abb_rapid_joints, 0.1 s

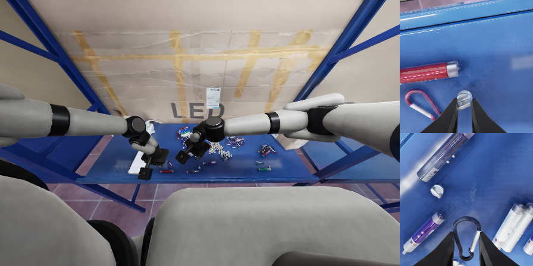R joints -60 23 -84 -116 -27 39 -77, 359 67 58, -2 -1 -100, 67 75 -2, 20. L joints -81 61 -105 -102 -65 -41 -25, 331 251 28, 0 0 -100, 16 99 0, 11. Torso joints 686. Base. Camera 67 59 532, 68 -1 -73, -1 -100 0
T_ROB_R: MoveAbsJ [-60.2,22.9,-83.8,-116.1,-26.5,38.8,-77.1], vmax, fine, tool0;
T_ROB_R: g_MoveTo 19.8;
T_ROB_L: MoveAbsJ [-81.2,61.1,-105.5,-102.3,-64.5,-40.8,-25.3], vmax, fine, tool0;
T_ROB_L: g_MoveTo 10.7;
Set_torso [685.6];
Set_base [0.0,0.0,0.0];

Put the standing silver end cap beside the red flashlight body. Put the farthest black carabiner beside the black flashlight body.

T_ROB_R: MoveAbsJ [-60.4,20.8,-86.5,-115.8,-28.7,35.2,-76.7], vmax, fine, tool0;
T_ROB_R: g_MoveTo 12.5;
T_ROB_L: MoveAbsJ [-79.8,60.2,-105.5,-101.4,-65.3,-39.9,-24.9], vmax, fine, tool0;
T_ROB_L: g_MoveTo 2.1;
